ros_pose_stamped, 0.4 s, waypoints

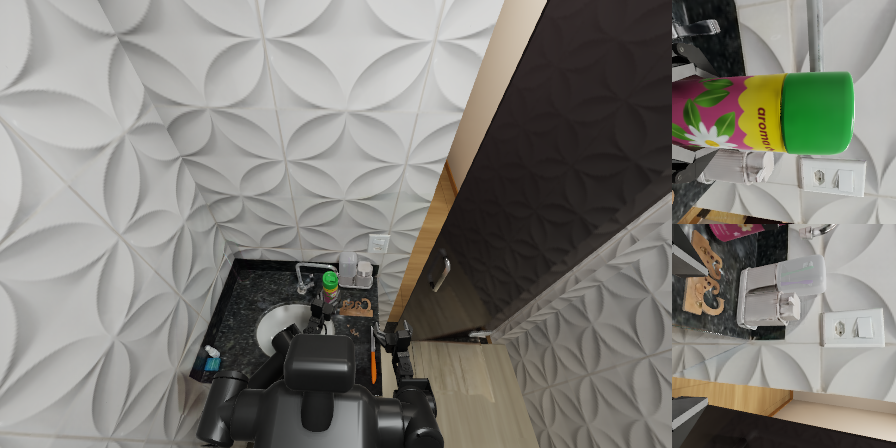R 357 -232 123, 96 12 -26, 13 -99 -1, 107. L 462 9 138, 95 -29 -14, -29 -96 0, 59. Camera -55 -49 1187, 65 4 -76, 6 -100 -1
right_pose: {position: {x: 0.3568, y: -0.2320, z: 0.1230}, orientation: {x: -0.794, y: -0.047, z: -0.605, w: 0.043}}
right_gripper: {position: 0.1066}
left_pose: {position: {x: 0.4619, y: 0.0086, z: 0.1382}, orientation: {x: 0.748, y: -0.113, z: 0.647, w: 0.095}}
left_gripper: {position: 0.0592}

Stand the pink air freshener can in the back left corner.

right_pose: {position: {x: 0.3574, y: -0.2319, z: 0.1239}, orientation: {x: -0.793, y: -0.049, z: -0.605, w: 0.043}}
left_pose: {position: {x: 0.4525, y: 0.1162, z: 0.1398}, orientation: {x: 0.753, y: -0.013, z: 0.657, w: 0.010}}
left_gripper: {position: 0.0186}
